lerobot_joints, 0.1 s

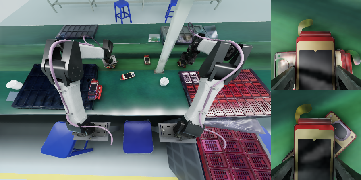R joints -16 142 114 -38 4 8, 542 -429 24, 36 -17 -92, -42 -91 0, 54. L joints -9 131 89 -18 -17 -26, 532 222 25, 51 20 -83, 36 -93 -1, 54. Camera 22 -20 558, 41 3 -91, 2 -100 -2
{"right_j1.pos": -16.3, "right_j2.pos": 142.1, "right_j3.pos": 113.7, "right_j4.pos": -38.3, "right_j5.pos": 3.8, "right_j6.pos": 8.0, "right_grip.pos": 60, "left_j1.pos": -9.2, "left_j2.pos": 130.7, "left_j3.pos": 88.9, "left_j4.pos": -18.3, "left_j5.pos": -16.6, "left_j6.pos": -25.7, "left_grip.pos": 60}

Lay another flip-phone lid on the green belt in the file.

{"right_j1.pos": -16.4, "right_j2.pos": 140.4, "right_j3.pos": 116.0, "right_j4.pos": -42.1, "right_j5.pos": 3.0, "right_j6.pos": 7.4, "right_grip.pos": 43, "left_j1.pos": -9.5, "left_j2.pos": 128.2, "left_j3.pos": 90.8, "left_j4.pos": -22.5, "left_j5.pos": -16.3, "left_j6.pos": -25.2, "left_grip.pos": 42}
